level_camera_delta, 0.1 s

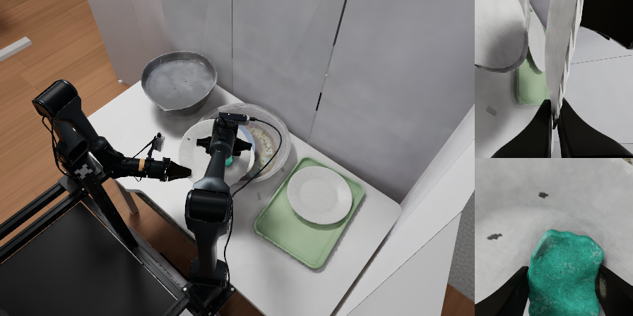R -46 988 687, -7 93 35, 100 9 -4, 56. L -158 1008 616, 97 26 3, 26 -95 -19, 5. Camera 1198, 0 83 55, 100 0 0

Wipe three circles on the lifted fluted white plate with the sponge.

R488490515505500500485 L499502497501502501495
